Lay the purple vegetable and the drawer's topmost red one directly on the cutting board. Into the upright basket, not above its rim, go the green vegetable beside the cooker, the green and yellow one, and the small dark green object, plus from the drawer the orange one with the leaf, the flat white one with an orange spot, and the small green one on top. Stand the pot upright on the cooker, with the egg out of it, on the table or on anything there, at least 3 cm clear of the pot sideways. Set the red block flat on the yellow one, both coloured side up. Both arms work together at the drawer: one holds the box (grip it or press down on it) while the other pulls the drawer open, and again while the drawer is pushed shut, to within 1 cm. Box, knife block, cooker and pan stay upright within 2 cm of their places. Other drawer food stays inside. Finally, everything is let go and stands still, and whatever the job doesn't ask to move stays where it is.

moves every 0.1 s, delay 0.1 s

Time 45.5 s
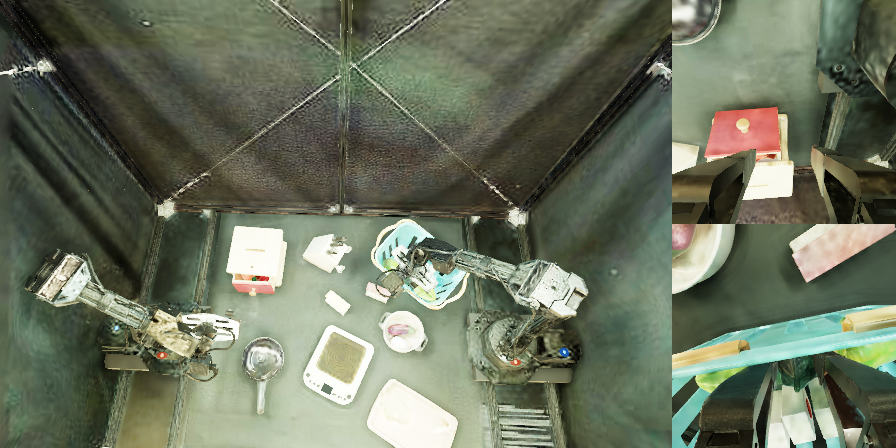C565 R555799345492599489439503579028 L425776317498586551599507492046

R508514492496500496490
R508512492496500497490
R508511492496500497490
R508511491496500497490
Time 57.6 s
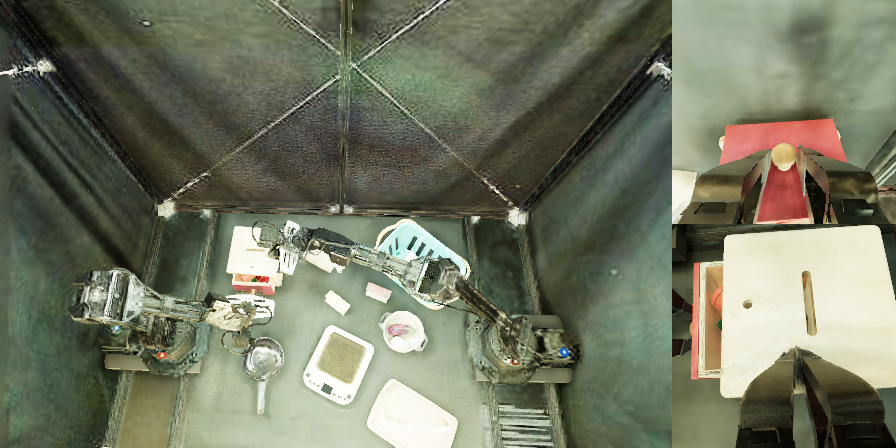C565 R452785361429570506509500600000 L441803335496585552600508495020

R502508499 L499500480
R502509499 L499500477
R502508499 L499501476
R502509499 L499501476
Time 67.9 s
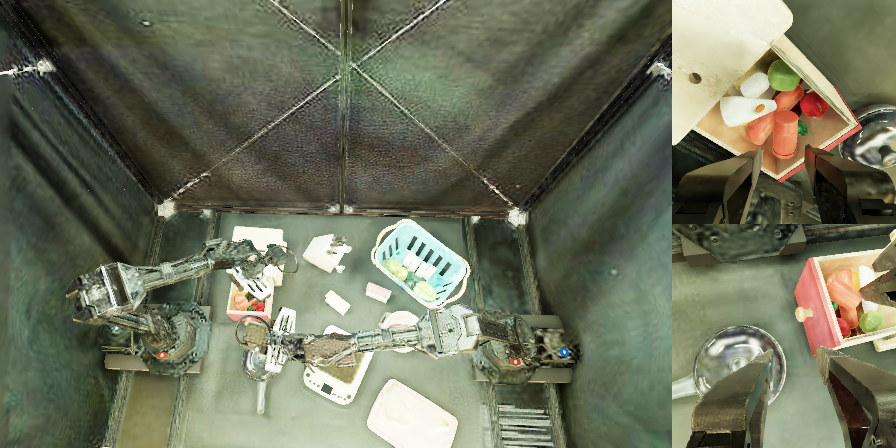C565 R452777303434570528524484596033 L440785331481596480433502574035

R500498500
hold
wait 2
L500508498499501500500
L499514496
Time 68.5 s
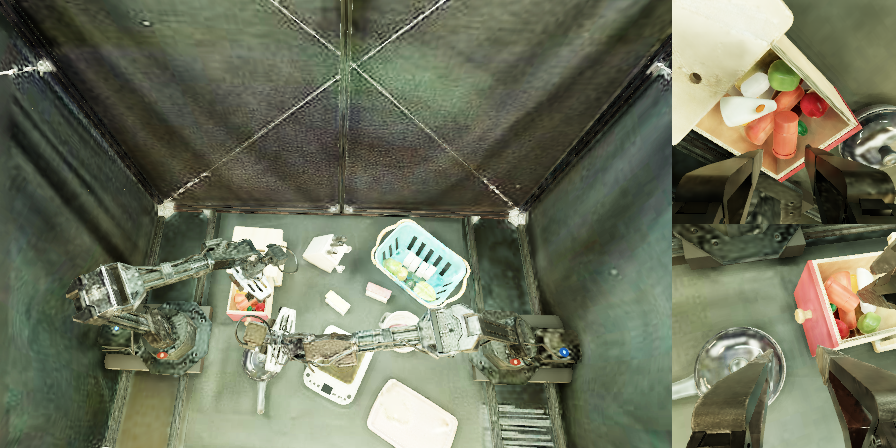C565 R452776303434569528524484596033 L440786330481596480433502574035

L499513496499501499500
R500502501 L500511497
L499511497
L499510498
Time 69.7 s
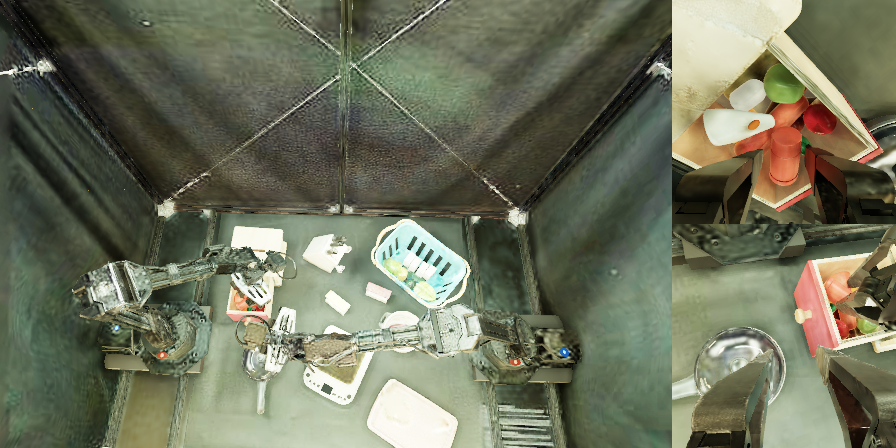C565 R452776303434569528524484596033 L439795329482596479432503573035

L501500498
L501500498
L501500498
L501500498499502500465
L500500499499501500465
L500500499499501500476
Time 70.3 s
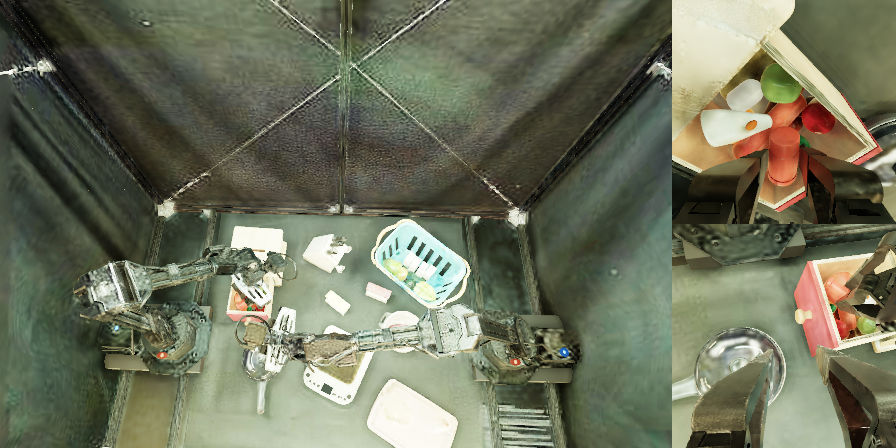C565 R452776303434569528524484596033 L439795329482596479433504574023

L500500500500500500477
L501500500500500500477
L500500500500500500477
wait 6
R504499490502499499500
R507501479504497497500
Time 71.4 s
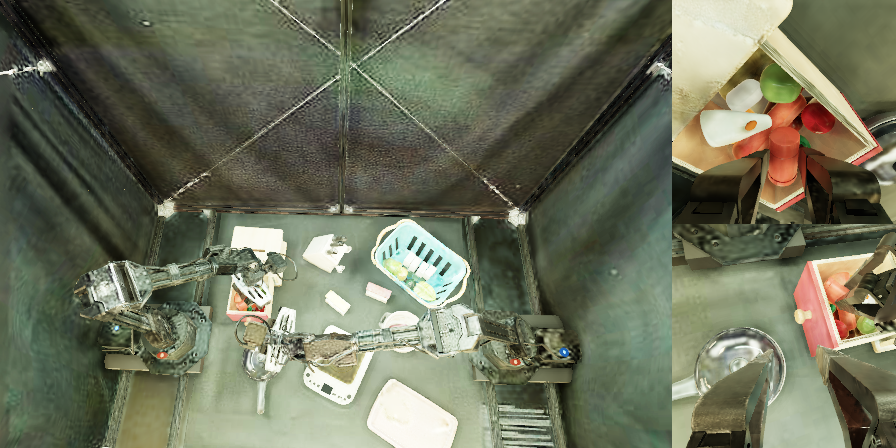C565 R453776303434569529524483596033 L439795328482596479433504575023

R519499472508492493500
R531497470511489490500
R525495482508492493500
R528494490508492493500
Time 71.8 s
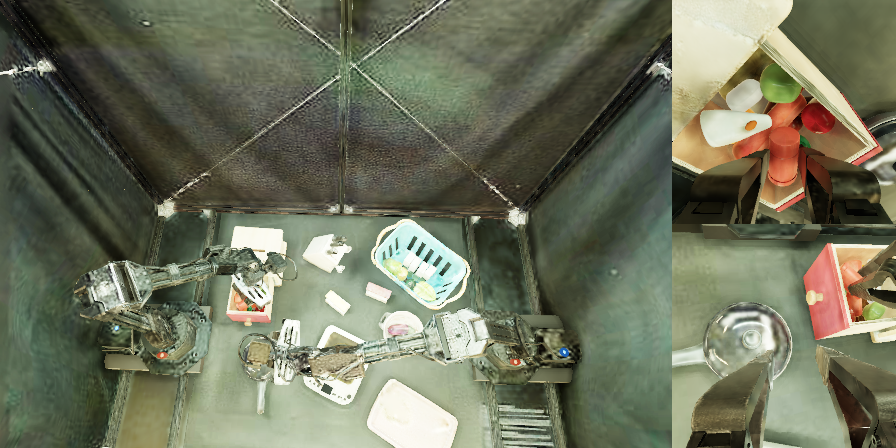C565 R459776294437572530513472595033 L439795328482596479433504575023

R535496496510490490500
R529496498508492492500
R532496494508491492500
R537498495510489490500
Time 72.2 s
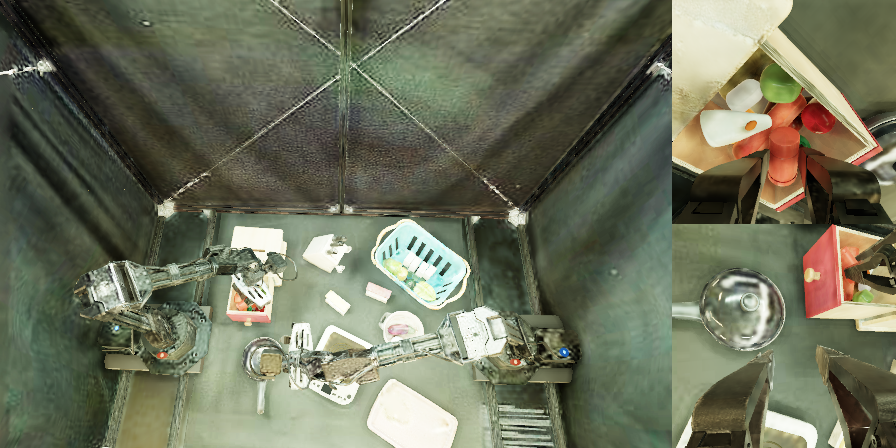C565 R469775293441575531500462592033 L439795328482596479433504575023

R530498497507492492500
R532498497507491492500 L502489502
R538499498509489490500 L505479505
R531500499507492492500 L505480505
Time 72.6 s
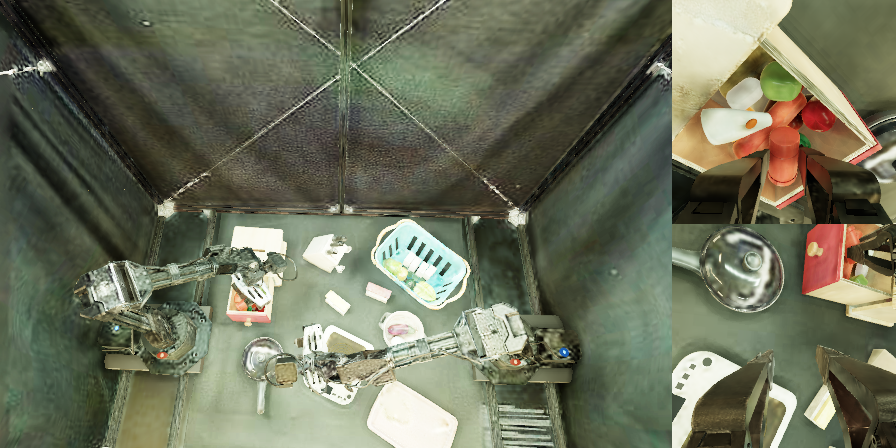C565 R480773293445577532485453587033 L439793328480595478434504575023

R532500499507491491500 L511476504
R538502499509489489500 L515470503500499498490
R531501499507492491500 L514475502500498497490
R528502498506492492491 L521481494500498496490
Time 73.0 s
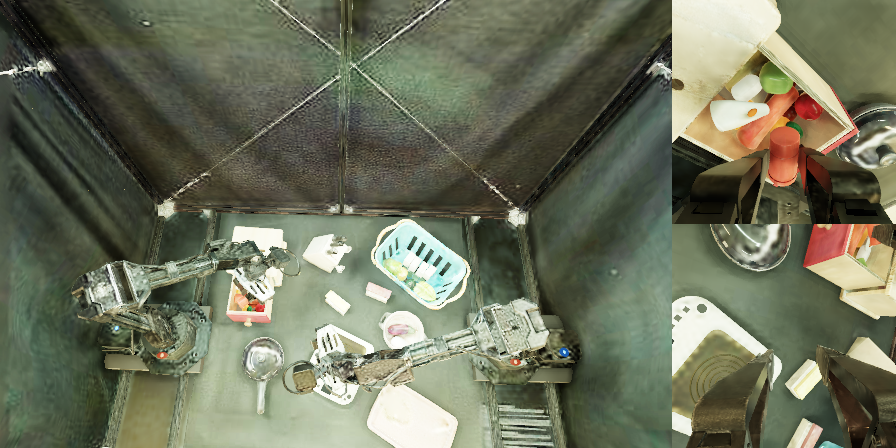C565 R490771293449580533470448580033 L442785329481595477433505574023

R530505500506492491491 L531485487500498496490
R533504501506491490494 L537485481499499496490
R523504500504494493500 L526490486
R523505500504494493500 L525493486499499497490
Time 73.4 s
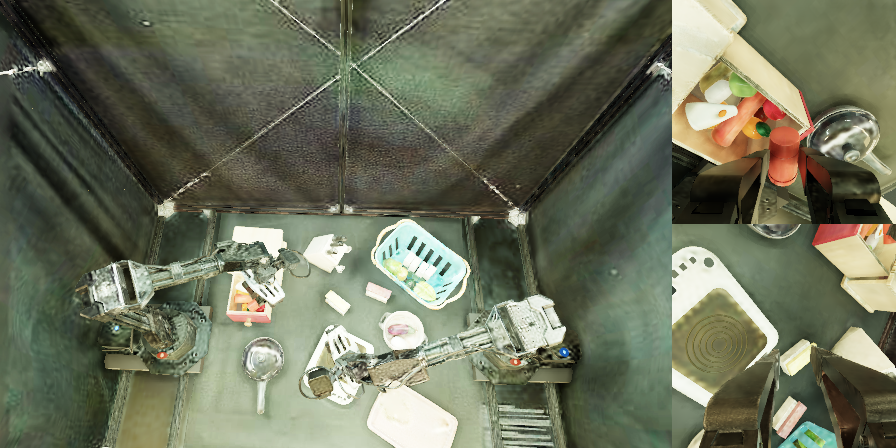C565 R499770293453581534458445573024 L452781323484596475433508574023

R528506501505492491500 L530495484499497497490
R532505500506490490500 L537496479499497496490
R524506500504494493500 L527496484499499497490
R524507500504493492500 L527497484499499496490
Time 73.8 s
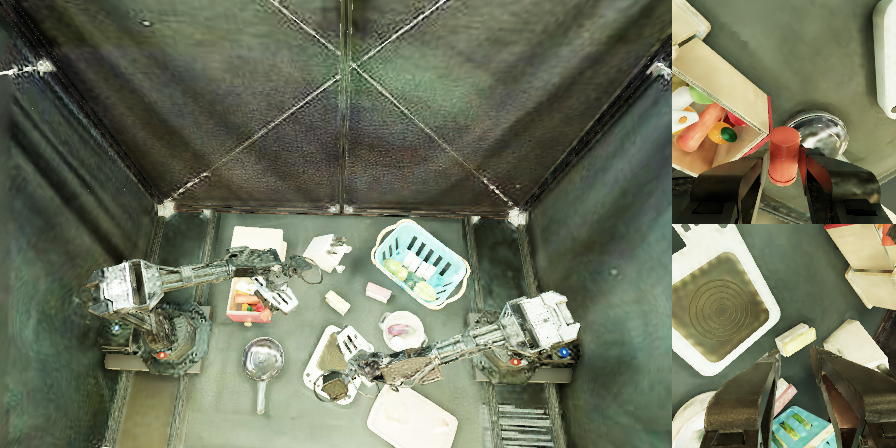C565 R506770294456583535448445565024 L461781317486595473431511572023

R528507501505492491500 L531498482499497496490
R533507501506491489500 L537498478499498496490
R524507500504494492500 L527498484499499497490
R525508501504493492500 L528499483499499496490
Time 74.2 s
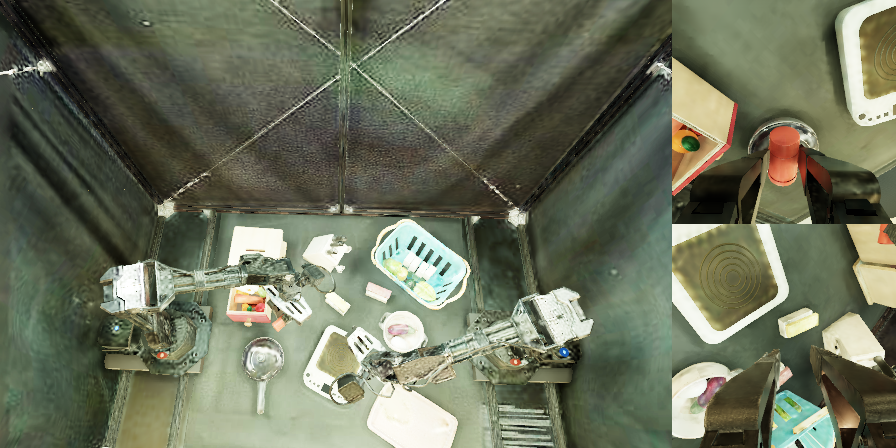C565 R515769294460584535438446557024 L470782310489595471430513570023

R528508503505491490500 L532499482498497496490
R533508502505490489500 L537500478498497496490
R524508501504494492500 L527498483499499496490
R524509501504493491500 L527497483499499496490
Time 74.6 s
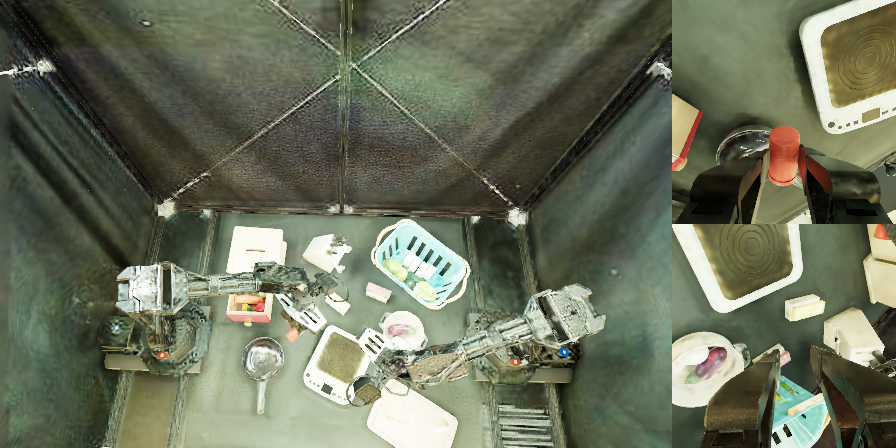C565 R523768295463586536429449548024 L479783304491595469429516568023

R528510502505491490500 L532498481499498495490
R533510503505490488500 L537500478498497495490
R524510502503494491500 L526498482499499496490
R525510502503494491500 L527498483499499496490
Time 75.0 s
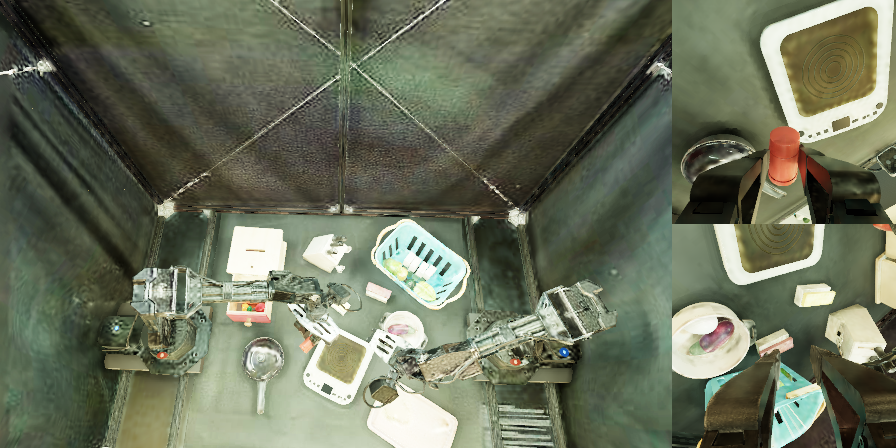C565 R531768296466587536420453538024 L488785297494594467428519566023

R528511504504492489500 L532498480498498495490
R533510503505490488500 L537499477498497495490
R524510502504493491500 L527497481499499496490
R525511502504493490500 L527498482499499496490
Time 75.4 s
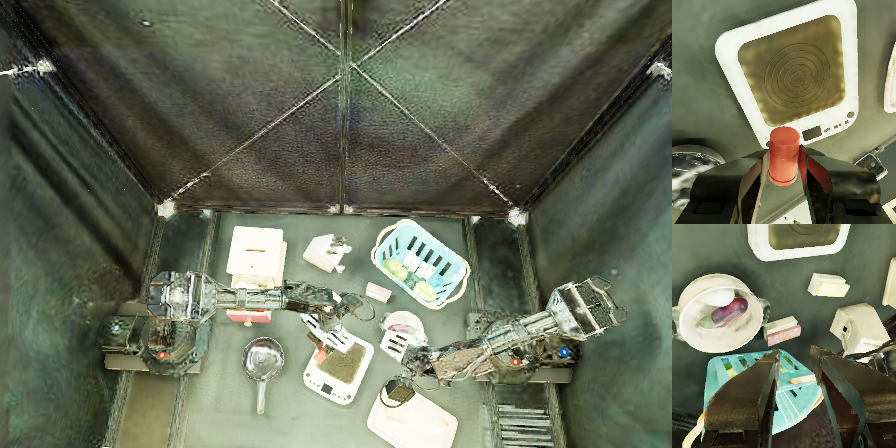C565 R539768297470588536413459528024 L497787291497594465427522565023

R528511504504491489500 L531499480498498495490
R533511505504490488500 L537499476497497494490
R524511503503493490500 L527497482498498495490
R525512503504493490500 L527497482498499495490
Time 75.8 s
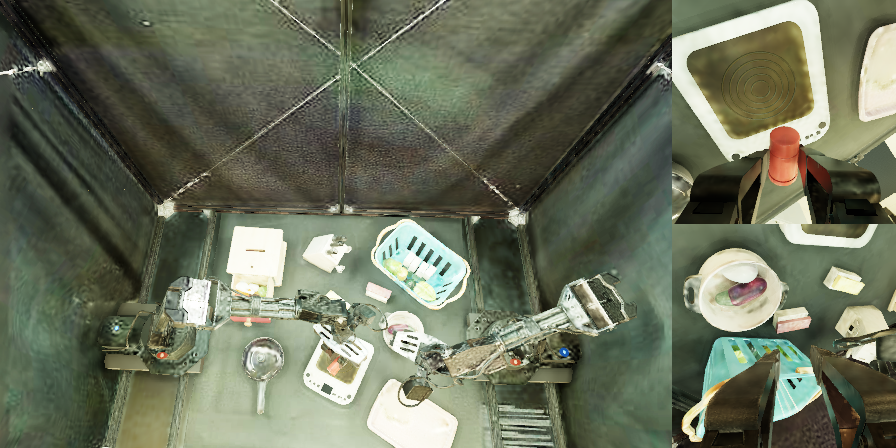C565 R546768299473589537408464518024 L506789285500593463426524563023

R528513504504491489500 L532498480498498495490
R533513505504489487500 L537499476498498495490
R524512504503493490500 L526496482499499495490
R524513505503493489500 L526496481498499495490
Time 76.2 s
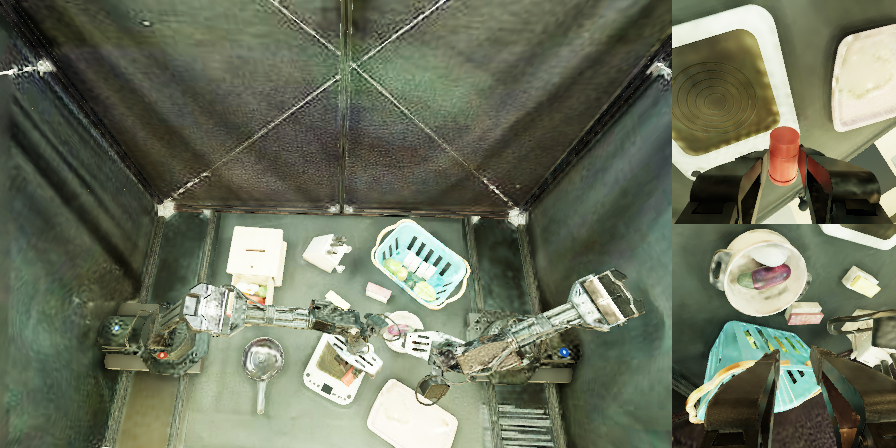C565 R555769300477590537404472506024 L515793277502592461426527561023

R528514506504491488500 L531497480498498495490
R532514507504490487500 L536500477497497495490
R524513505503493489500 L525496483498498495490
R524515506503493489500 L524497481498499495490
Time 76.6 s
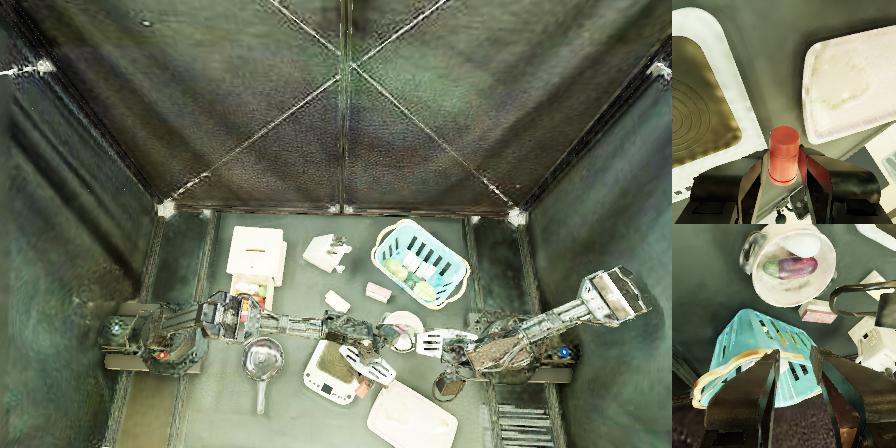C565 R563769302480591537402481496024 L524796271505591459425530558023

R527518507504491487500 L531499480498498494490
R531518509504490486500 L535501477497498494490
R522516506503493489500 L525496482498499495490
R516520507503494490500 L522498484498499495490
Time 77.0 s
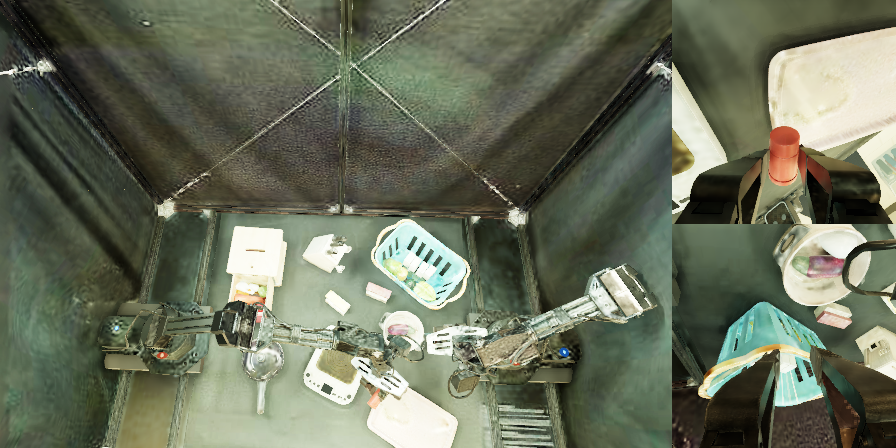C565 R570772304484591537402489485024 L533801264508590458424533556023

R513523508503495490500 L523500486498498494490
R512523508502495491500 L522503486498498495490
R511521509502497491500 L520499488498498495490
R510517507502498492500 L515494490498499495490
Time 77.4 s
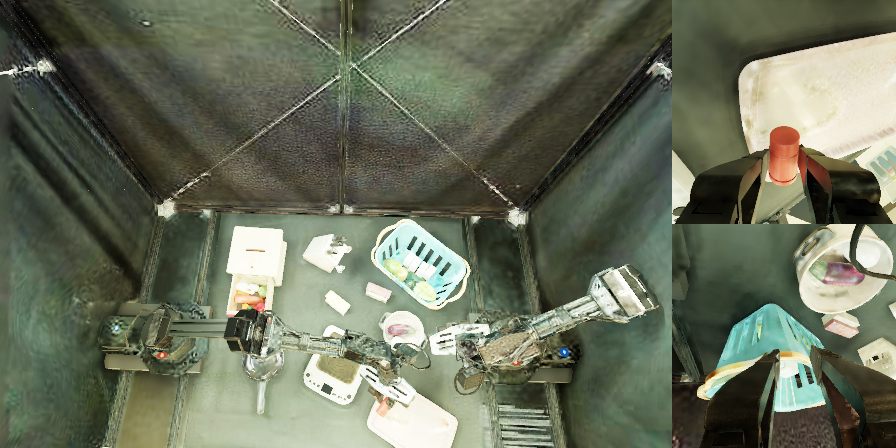C565 R572776306486592537403494478024 L538807260510590457424535554023

R508514505502499493500 L511492494498500495490
R508512503502500494500 L509493497499500496490
R507511503502501495500 L509492498499499495490
R507510504502501494500 L508492498499499496490
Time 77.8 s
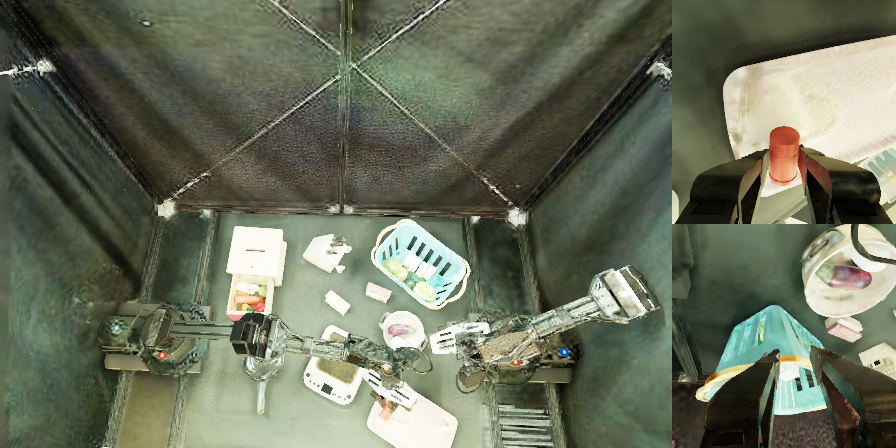C565 R573777306487592538403495477024 L540811259511589456423536553023

R506510503502501495500 L507492498499500496490
R505508502501501496500 L506494498499500496490
R503505502 L506495497499500496490
R501502501 L506496499500500497490
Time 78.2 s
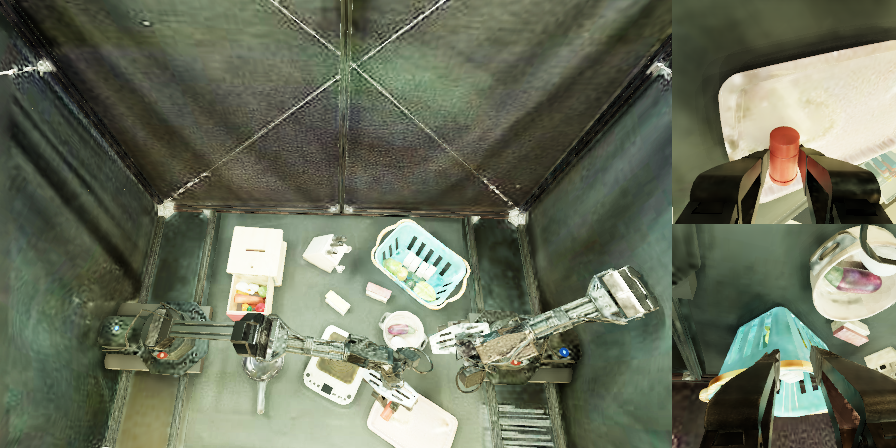C565 R574779307490592539403499477024 L541811259513588455424538553023

L504495498
L504495498
L503496498
L504495498
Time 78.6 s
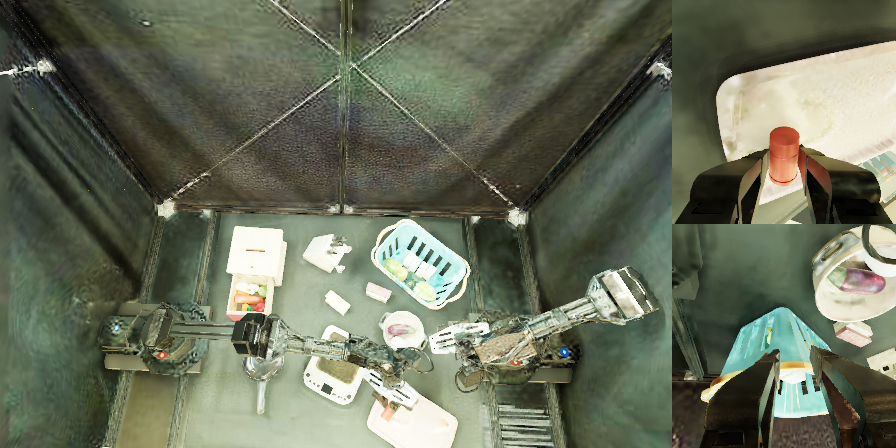C565 R574779307491592539403500478024 L541811259512588455424538553023

L503496498
L503496498
L503496498500500497519
L503496498500500497519
L504495499500500497515
L502492499
L501493500
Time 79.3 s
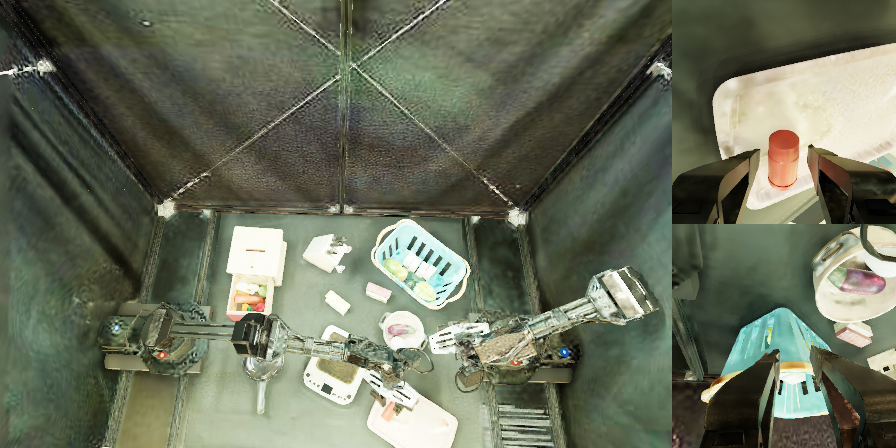C565 R574779307491592539403500478024 L541812258514588455424539552039

L501492499
L501493500
L501494499
L501493499
L501493499
L501494499
L501493500
L501494500
L501494500
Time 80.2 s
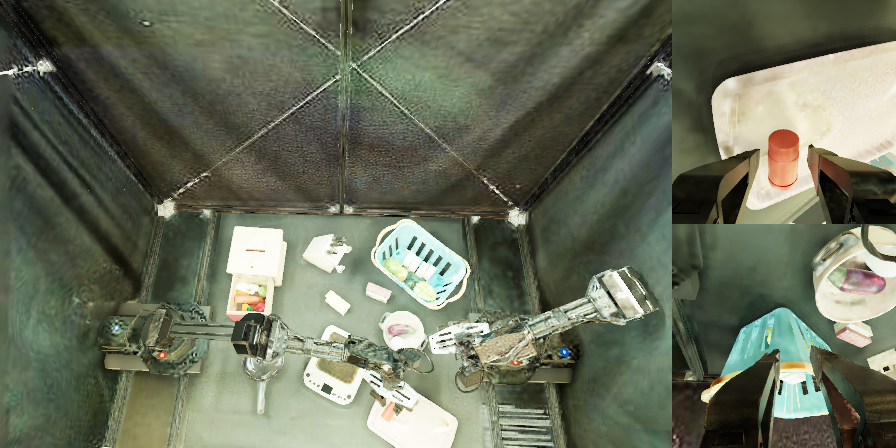C565 R574779307491592539403500478024 L541812258514588455424539553039

L501494500
L501495499
L502495499
L502495500
L502496500
L502496500
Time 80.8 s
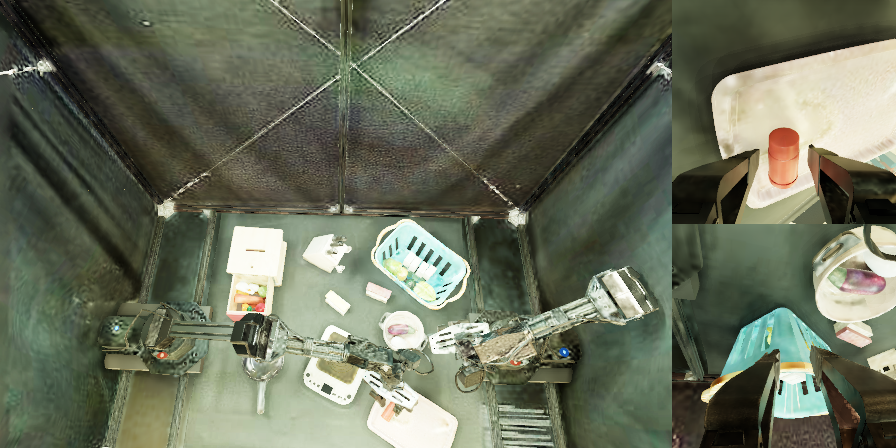C565 R574779307491592539403500478024 L541811258514588455425539553040

L502497500
L502497501
L501498501
L501497501
L501498501
hold
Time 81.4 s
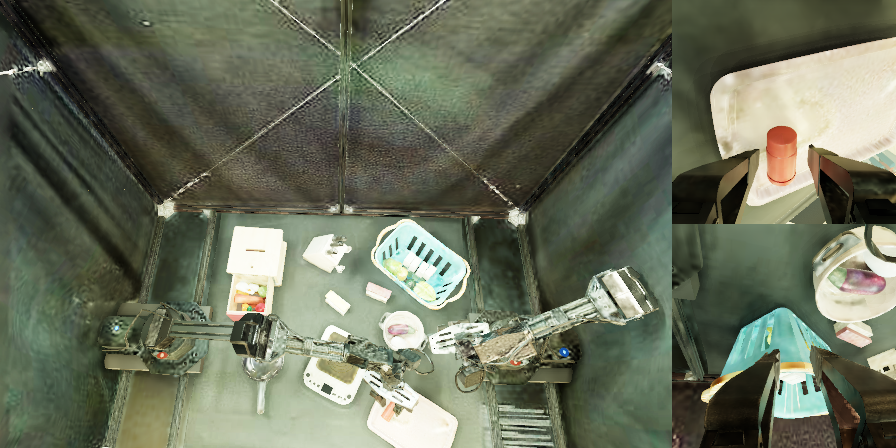C565 R574779307491592539403500478024 L541811258514588455425539553040

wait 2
L499489504501501500500
L497475507
L490468514503505498500
L482470521505509498500
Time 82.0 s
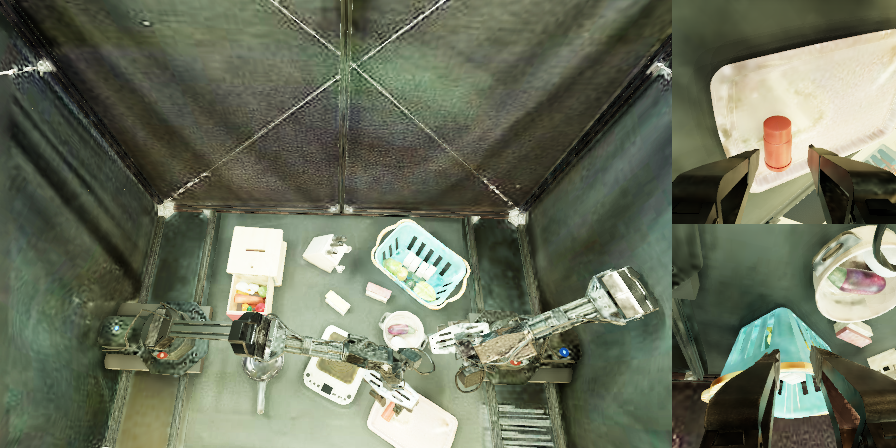C565 R574779307491592539403500478024 L540803259514588455427540556040

L478477525506511499500
L474486528506511499500
L470490530507511500500
L469491530507511500500
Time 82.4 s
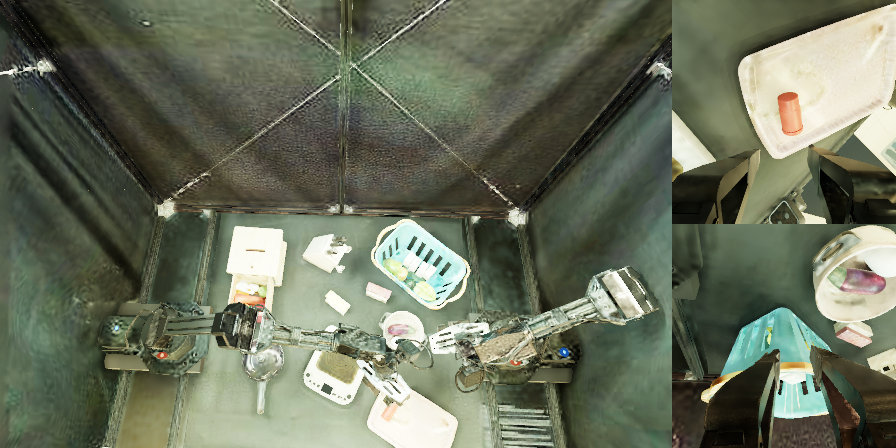C565 R574779307491592539403500478024 L532794266511591460438538569040

R496500498 L467493530507512500500
R492499497 L466495530506512500500
R488498495 L465497531506512500500
R484510495 L465498531506511501500
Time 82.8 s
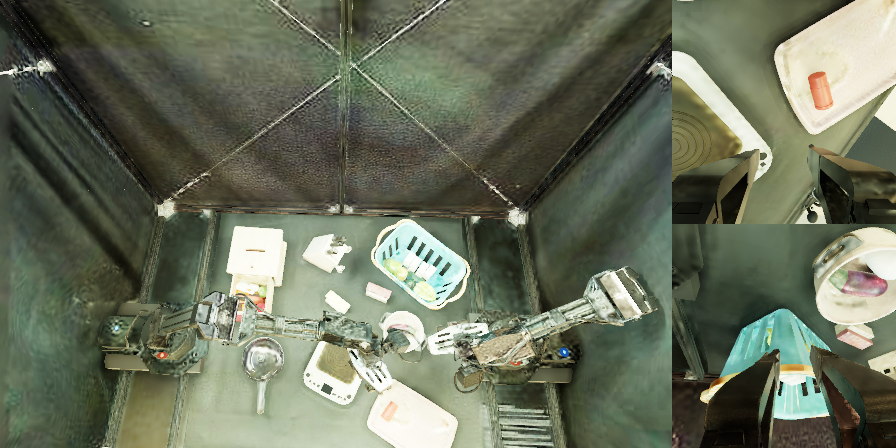C565 R573780307492592539403501477024 L521788275508593465452534581040

R481523496 L464499530506512501500
R480532496 L464500530506512501500
R486533501 L463501529506512501479
R491530505 L463502531506512502479
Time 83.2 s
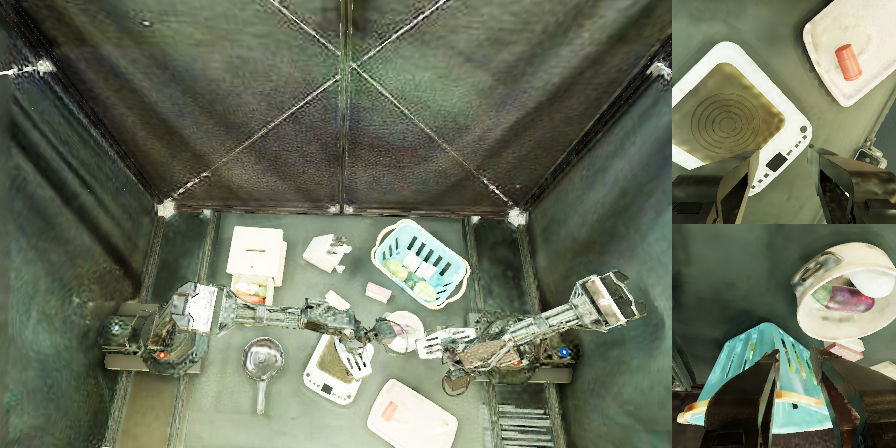C565 R567790306491592539403501477024 L510784284506596471467529590032

R493528506 L463503530506512502488
R496517505 L474507521504507503500
R499508502 L474508520503507504500
L468508523504510504500
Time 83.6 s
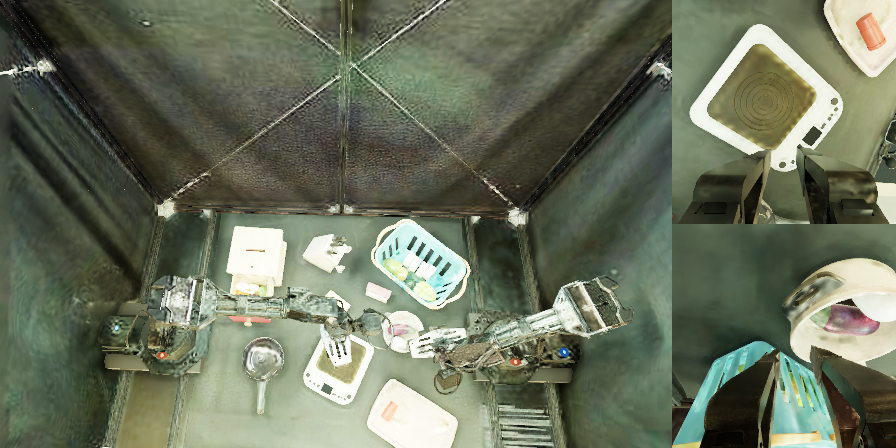C565 R565797307491592539403500477024 L501782292504597476479525595020

L463506528505512504500
L473508521503507504500
L473509520503508504500
L468509522504511504500
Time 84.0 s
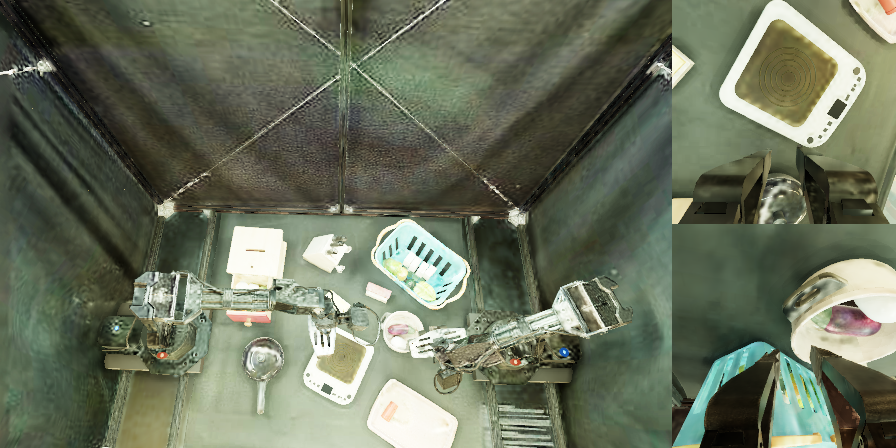C565 R565797307491592539403500477024 L493780299502598480492520598020

L463507527504512504500
L473509520503507505500
L473510520503507505500
L467511522503510506500
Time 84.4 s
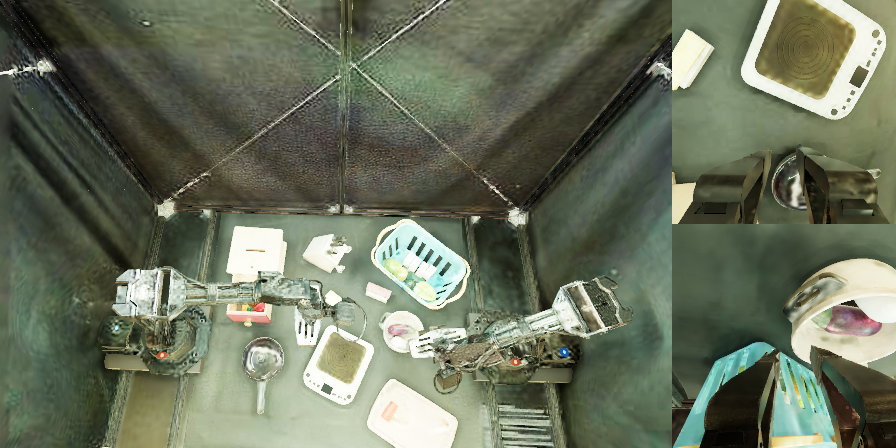C565 R565797307491592539403500477024 L484778306499599485504515599020

L462510526504512506500
L472511520503507505500
L472512519502507505500
L467512521502511506500
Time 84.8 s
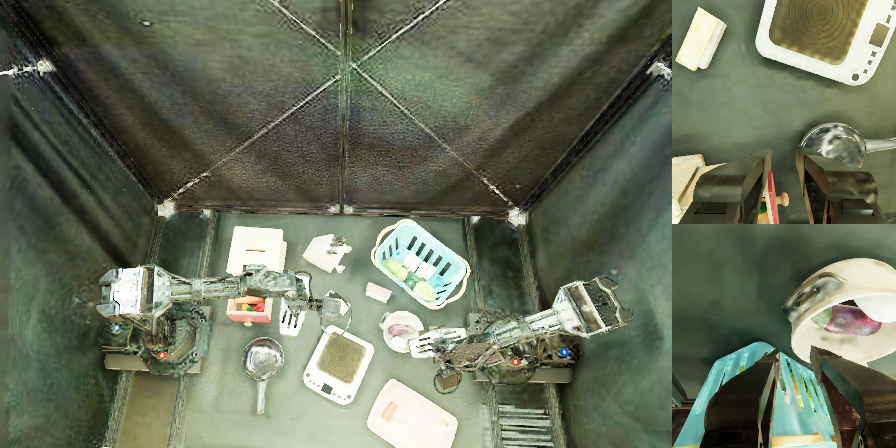C565 R565797307491592539403500478024 L475777313497599489517511598020

L462512526503512507500
L472513518502507506500
L472514518502507506500
L467515520502510507500
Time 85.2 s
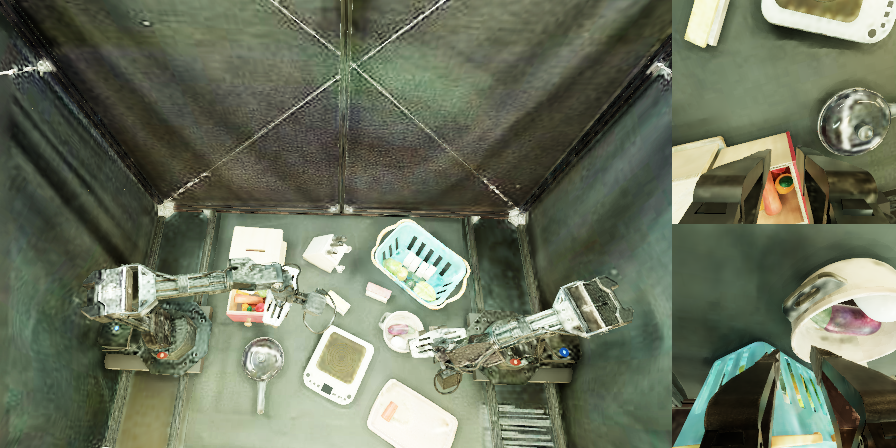C565 R565797307491592539403500478024 L466776320495600494530507595020

L462515525502512507500
L472515518501507507500
L471518517501507507500
L469520517501510508500
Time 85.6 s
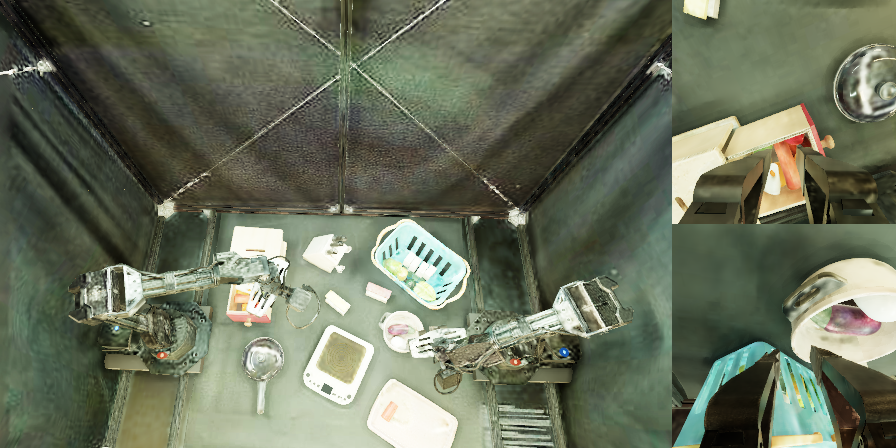C565 R565797307491592539403500478024 L457777327493600499542504591020

L468520519501509507500
L471519517501507507500
L480517510500504507500
L485520506499503507500
